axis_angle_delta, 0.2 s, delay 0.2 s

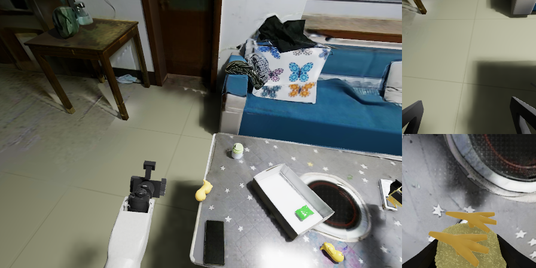R 512 -695 134, 1 -1 -100, 91 42 0, 52. L 596 275 116, 77 7 -64, -3 -99 -15, 89. Base. Camera 158 61 856, 69 1 -72, 1 -100 0

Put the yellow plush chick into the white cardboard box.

right position: -0.3 0.8 -1.1; rotation: 0.42 0.81 0.41 0.8; gripper: 1.1
left position: 0.0 0.0 0.0; gripper: 9.0
base: 0.0 0.0 0.0
